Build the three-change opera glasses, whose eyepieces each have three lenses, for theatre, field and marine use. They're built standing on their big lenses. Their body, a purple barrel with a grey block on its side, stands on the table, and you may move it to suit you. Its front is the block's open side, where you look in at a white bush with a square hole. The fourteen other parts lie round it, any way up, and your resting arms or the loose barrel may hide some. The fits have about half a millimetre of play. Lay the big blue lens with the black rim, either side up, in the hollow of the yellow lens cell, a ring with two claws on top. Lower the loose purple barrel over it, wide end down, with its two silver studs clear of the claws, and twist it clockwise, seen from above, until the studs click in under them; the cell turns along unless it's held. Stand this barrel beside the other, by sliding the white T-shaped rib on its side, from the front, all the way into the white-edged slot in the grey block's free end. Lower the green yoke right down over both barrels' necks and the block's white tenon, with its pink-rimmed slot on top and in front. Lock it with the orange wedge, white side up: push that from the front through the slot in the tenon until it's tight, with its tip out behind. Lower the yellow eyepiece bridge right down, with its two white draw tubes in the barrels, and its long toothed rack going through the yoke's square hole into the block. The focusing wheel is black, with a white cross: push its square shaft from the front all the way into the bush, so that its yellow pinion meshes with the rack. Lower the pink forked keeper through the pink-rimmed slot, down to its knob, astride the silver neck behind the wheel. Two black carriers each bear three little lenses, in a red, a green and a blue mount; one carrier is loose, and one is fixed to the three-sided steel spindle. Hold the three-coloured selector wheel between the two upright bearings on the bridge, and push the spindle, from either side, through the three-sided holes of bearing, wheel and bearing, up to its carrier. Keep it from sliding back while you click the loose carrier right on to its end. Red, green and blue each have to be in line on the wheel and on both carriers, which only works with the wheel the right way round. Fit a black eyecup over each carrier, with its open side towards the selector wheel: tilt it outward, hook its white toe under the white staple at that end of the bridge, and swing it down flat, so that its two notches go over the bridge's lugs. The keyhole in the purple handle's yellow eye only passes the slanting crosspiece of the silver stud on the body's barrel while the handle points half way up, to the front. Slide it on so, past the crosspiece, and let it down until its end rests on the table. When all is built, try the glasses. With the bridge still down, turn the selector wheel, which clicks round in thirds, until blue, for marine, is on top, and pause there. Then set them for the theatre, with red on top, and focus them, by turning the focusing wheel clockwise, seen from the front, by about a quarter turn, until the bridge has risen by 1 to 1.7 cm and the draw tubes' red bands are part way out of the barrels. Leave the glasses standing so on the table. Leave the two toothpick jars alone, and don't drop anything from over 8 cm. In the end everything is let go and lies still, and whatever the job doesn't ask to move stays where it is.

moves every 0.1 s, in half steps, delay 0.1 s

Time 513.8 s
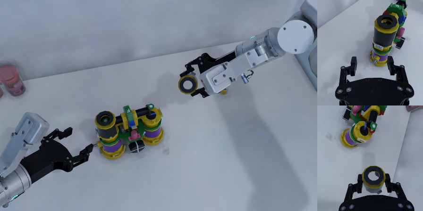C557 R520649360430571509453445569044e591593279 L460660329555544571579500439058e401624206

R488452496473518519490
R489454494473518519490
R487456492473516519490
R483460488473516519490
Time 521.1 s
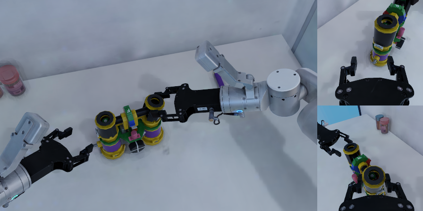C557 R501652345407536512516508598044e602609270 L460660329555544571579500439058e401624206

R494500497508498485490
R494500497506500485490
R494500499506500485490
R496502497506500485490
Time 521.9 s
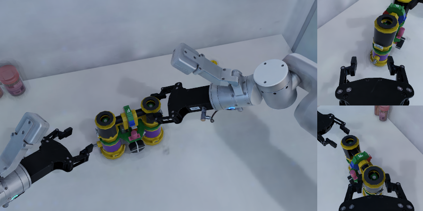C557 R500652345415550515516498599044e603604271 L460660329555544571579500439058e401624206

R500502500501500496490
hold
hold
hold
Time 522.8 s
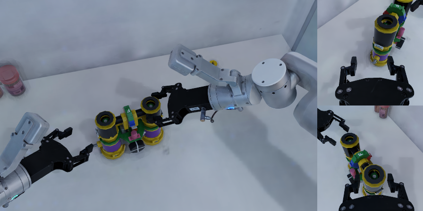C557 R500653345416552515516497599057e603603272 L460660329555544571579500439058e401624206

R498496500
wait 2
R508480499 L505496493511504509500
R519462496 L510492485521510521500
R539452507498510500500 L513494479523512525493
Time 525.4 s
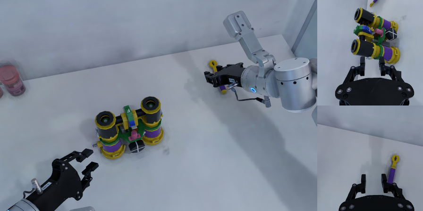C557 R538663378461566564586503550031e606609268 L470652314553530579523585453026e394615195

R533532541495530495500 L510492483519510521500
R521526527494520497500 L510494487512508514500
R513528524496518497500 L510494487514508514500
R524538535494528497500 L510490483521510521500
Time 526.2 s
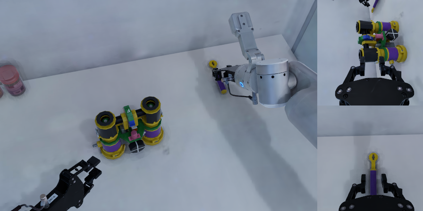C557 R546675389484570569598501522031e593613272 L474649308556524579491597477026e393613193

R496506503 L513490479521512525500
L513488481523512523500
L511490481523510523500
L510492483521510521500
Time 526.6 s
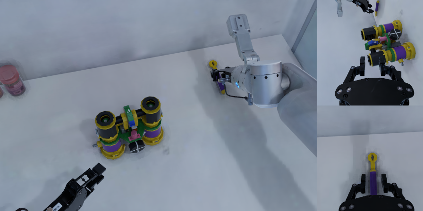C557 R546676389484571569598501522031e591613273 L477648305558521578472596495026e392611192

L510490485518510518500
L508492487514506516500
L508492487514506514500
L508494487514508514500
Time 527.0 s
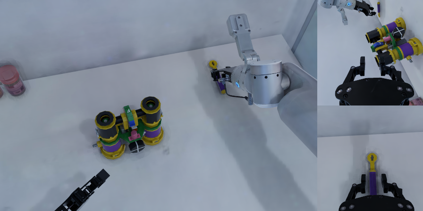C557 R546676390484571569598500522031e591613273 L478646302560519577461592508026e392610191

L508494489514508514500
L505494493509504509500
L503496496
hold
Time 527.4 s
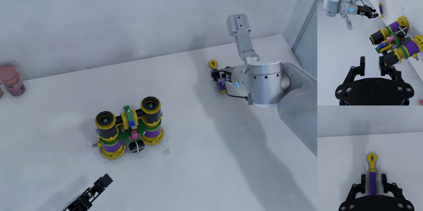C557 R546676390484571569598500522031e591613273 L479646301561518577456589514026e392609190

hold
hold
R497514504
R497524508
R497528508
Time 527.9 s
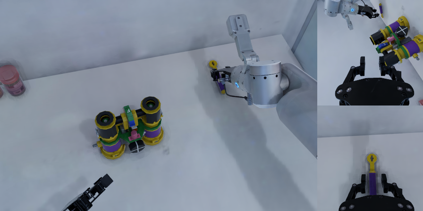C557 R546678391484570569598500522031e590614273 L479646301561518577456589514026e392609190

R497516504
R497512504
R497514506
R499512504
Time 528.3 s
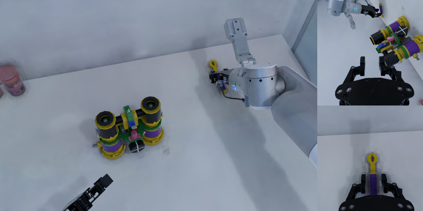C557 R545681392484570569598500522031e586614274 L479646301561518577456589514026e392609190

R499510504
R497510504
R498510502
R498510502
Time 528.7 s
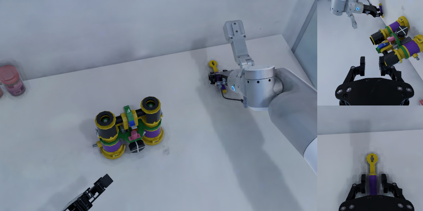C557 R545683392484570569598500522031e584614275 L479646301561518577456589514026e392609190

R499510504
R498506502500498500469
R498502500500498500469
R500500500500500500482
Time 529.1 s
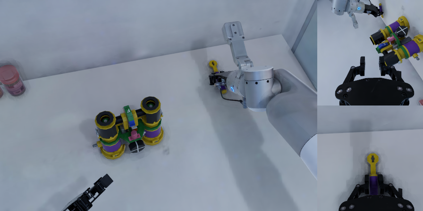C557 R545684393484570569597500522014e583614275 L479646301561518577456589514026e392609190

R500500500500500500486
R500500500500500500486
R500500500500500500486
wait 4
R500478498 L509502509
R500456498500500502490 L516504520
R494440485503502506490 L517504522
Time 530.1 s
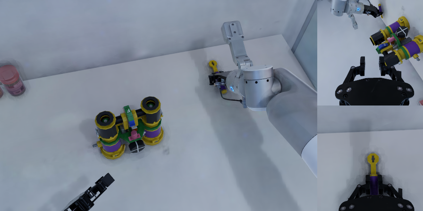C557 R544681392484571569597501523014e586614274 L481646302561518577456589514026e392610192

R492438469503504508490 L514504518
R487448458501502510490 L512504516
R488452452503502510490 L505504511
R485456446503502508490 L501502504
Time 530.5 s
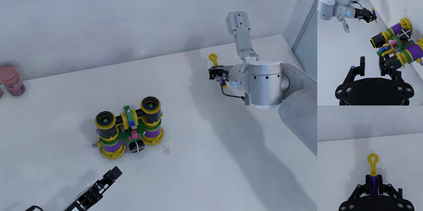C557 R541667384481568571598507519014e597615270 L483647305561518577456589514026e393613195

R483460443501502508490
R489474462501500506490
R489474460501500506490
R488466450501504508490
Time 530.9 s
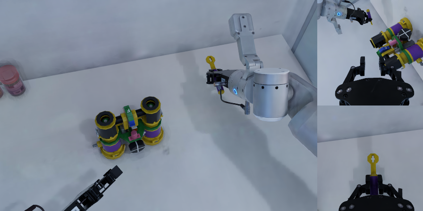C557 R539662376479567572598511518014e603617266 L483647305561518577456589514026e394613195

R481458443503502508490e526520471
R489474460e517516478
R485480458501502506490
R483472447501504508490
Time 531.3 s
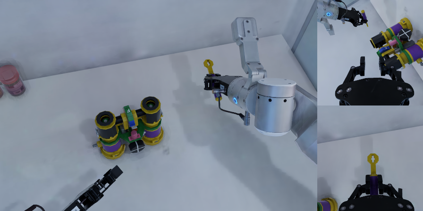C557 R535654365477564573597517516015e608619261 L483647305561518577456589514026e394613195

R474466440503502510490
R485478460501500506490
R481486457501500504490
R475482448501504506490
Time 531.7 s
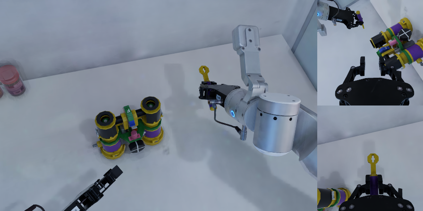C557 R530649356475562575597521515015e610621258 L483647305561518577456589514026e394613195

R462482437501502510490
R475488458501500506490
R471496458501500506490
R464494449501502508490
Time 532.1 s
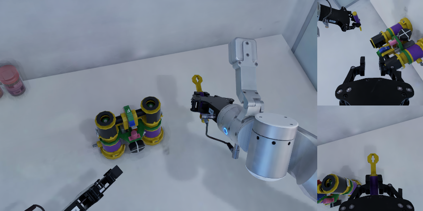C557 R526647348474560576596525513015e610623256 L483647305561518577456589514026e394613195

R452496437501500508490
R465500457
R461502459501500506490
R456500454503504508490
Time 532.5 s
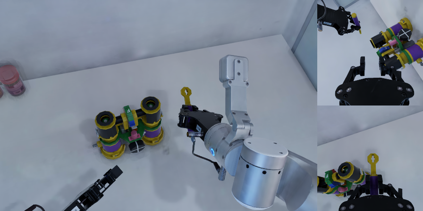C557 R518645339473557577595530512015e608627255 L483647305561518577456589514026e394613195

R441504442501500510490
R459504458499498506490
R456502466499500506490
R446500467501504508490
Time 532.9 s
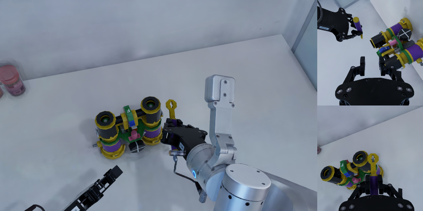C557 R508646330471554579593535510015e601632255 L483647305561518577456589514026e394613195

R431502459501500510490
R451502471501498506490
R460502481499500506490
R461502487
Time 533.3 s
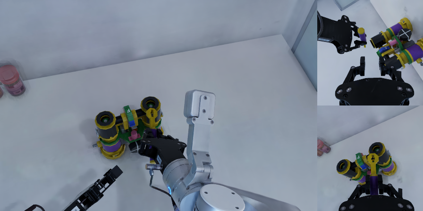C557 R499645325469552579591539510015e595635256 L483647305561518577456589514026e394613195

R459502487499500504490
R469498490501500504490
R479500493
R483502494500502502490e479516491
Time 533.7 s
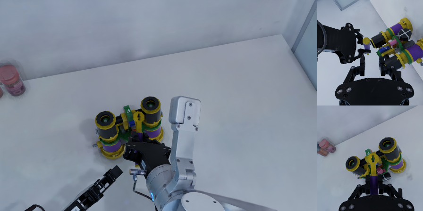C557 R492646323467551579590541510015e589637256 L483647305561518577456589514026e394613195

R484500496e479516489
R483504494500500502490
R486502496
R484502496500500502490
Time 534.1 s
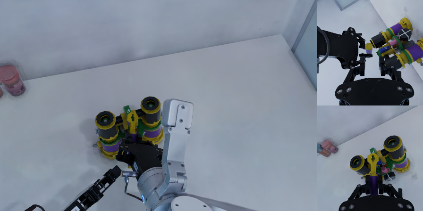C557 R489646322468550580590542510015e586639255 L483647305561518577456589514026e394613195

R486500496
R492500497
Re493508491
Re495508491
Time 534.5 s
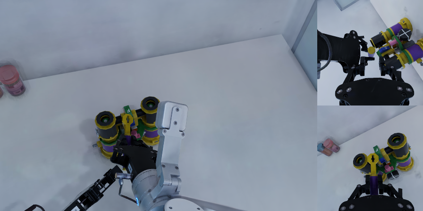C557 R488645322467550580590543510015e584640255 L483647305561518577456589514026e394613195

hold
hold
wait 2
L509500511500500502500
L516502520
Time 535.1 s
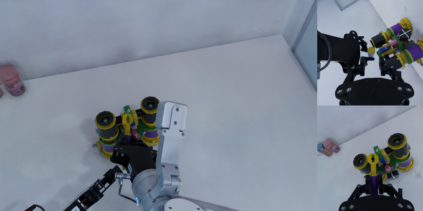C557 R488646322467550580590543510015e583641254 L484647307561519577455588514026e394614197

L519500521
L516502518
L512502516
L507502509
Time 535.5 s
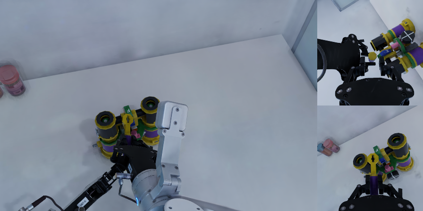C557 R488646322467550580590543510015e583641254 L487647310561519577455588514026e396616200

L507502507
L509504511
L505502507
hold
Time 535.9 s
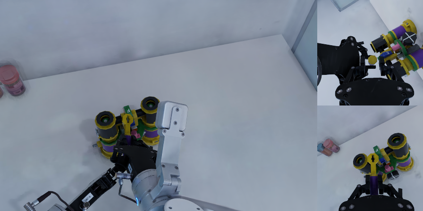C557 R488646322467550580590543510015e583641254 L488648312561519577455588514026e396617201

hold
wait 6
L491496489
L483494478
L483494476
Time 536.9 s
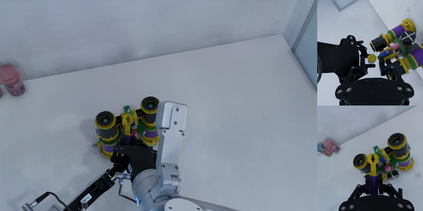C557 R488646322467550580590543510015e583641254 L486647309561519577455588514026e396616200

L492496487
L493496489
L492494487
L492494487
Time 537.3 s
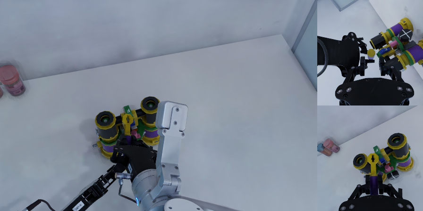C557 R488646322467550580590543510015e583641254 L484647307561519577455588514026e394614197

L491494489
L493496489
L491496489
L495496491
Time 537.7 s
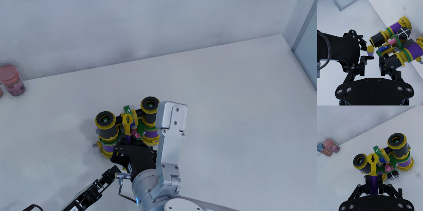C557 R488646322467550580590543510015e583641254 L482646305561519577455588514026e393612195

L499496496
L502496498
L502498498
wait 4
L503500504
R500502502 L507502509
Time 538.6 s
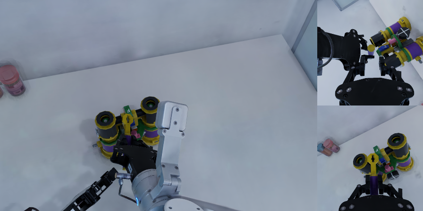C557 R488646322467550580590543510015e583641254 L482646304561519577455588514026e393612194

R500502502500502498490 L507504511
L501504508
L499504504
hold
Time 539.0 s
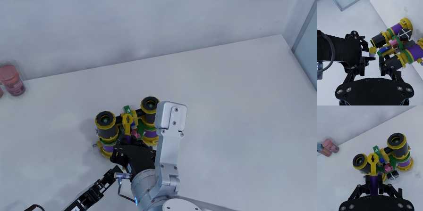C557 R488646322468550580590542509015e583641254 L483646305561519577456588514026e394614196

hold
L498502502
L498502502
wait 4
L508504513502500502500
L515506522
L517504520
L514502516
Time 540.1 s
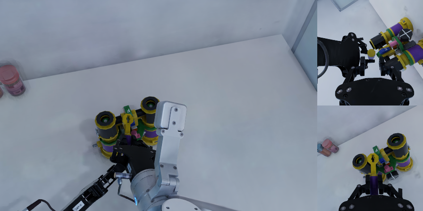C557 R488646322469550580590542509015e583641255 L486648309561519577454588514026e395615199

L512502514
L509502511
L509502511
L505502507
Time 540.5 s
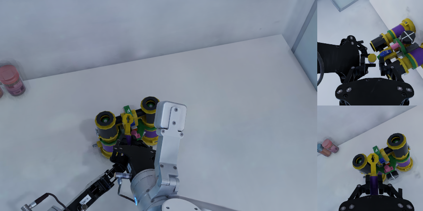C557 R488646322469550580590542509015e583641255 L487648311561519577454588514026e396617201

hold
hold
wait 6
L490496487
L481494477
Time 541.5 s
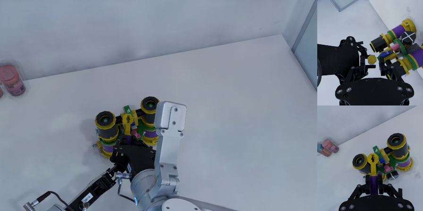C557 R488646322469550580590542509015e583641255 L487648311561519577454588515026e396617201

L481494475
L492496485
L494496487
L492494487
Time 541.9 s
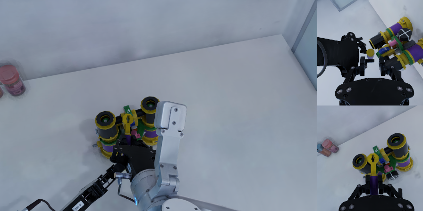C557 R488646322469550580590542509015e583641255 L484647307561519577454588515026e394614197

L490494487
L492494487
L494496487
L494496487
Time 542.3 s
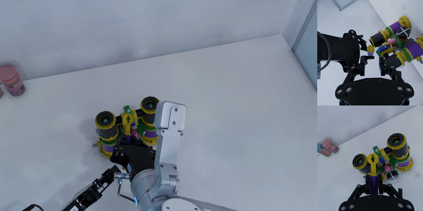C557 R488646322469550580590542509015e583641255 L482647305561519577454588514026e393612195

L495496491
L499496496
L500498498
hold
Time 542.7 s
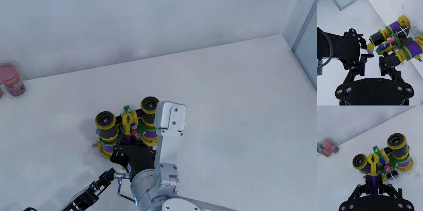C557 R488646322469550580590542509015e583641255 L481646304561519577454588514026e393612194

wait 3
L506500503
R500500500500500498490 L511500508
L511502509498500498500
L505502509
L501502506
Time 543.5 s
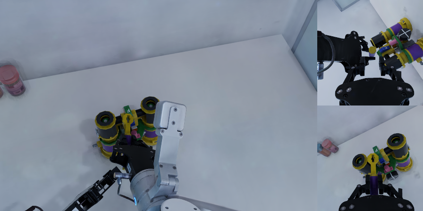C557 R488646322469551581590542509015e582641254 L483646305561519577456588514026e393613195

Re495508491
Re495508491
hold
hold
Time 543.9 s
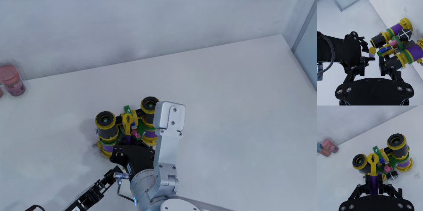C557 R488646322469550581591541509015e582641254 L483647305561519577455588514026e394613196

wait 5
L509502511
L516504520500500502500
L517502520
L514502516
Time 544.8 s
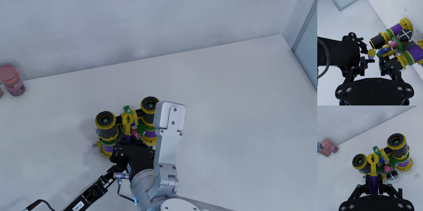C557 R488646322469551581591541509015e582642254 L485647309561520577455588513026e395615198

L512504514
L509504509
L509504509
L505504505
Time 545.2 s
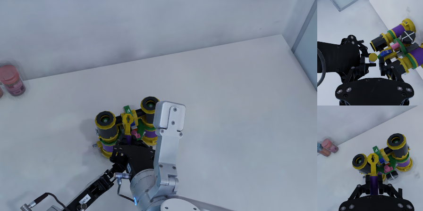C557 R488646322469551581591541509015e582642254 L487648311561519577455588514026e396617201

hold
hold
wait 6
L489496489
L483494480
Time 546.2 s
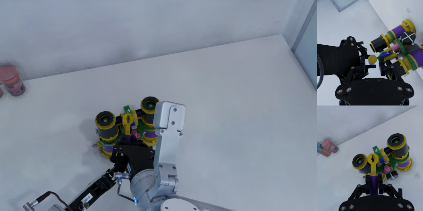C557 R488646322469551581591541509015e582642254 L487648311561520577454588514026e396616201

L483494476
L492494485
L491494489
L492494487
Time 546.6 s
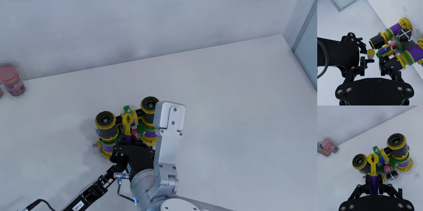C557 R488646322469551581591541509015e582642254 L484647307561520577454588514026e394614197

L492496487
L494494487
L492494487
L492494487
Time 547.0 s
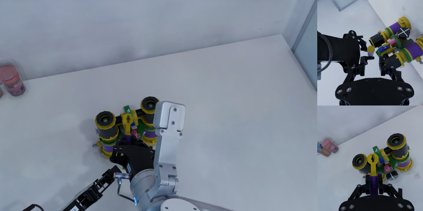C557 R488646322469551581591541509015e582642254 L482646305561520577454588514026e393612195

L495496491
L499496496
hold
hold
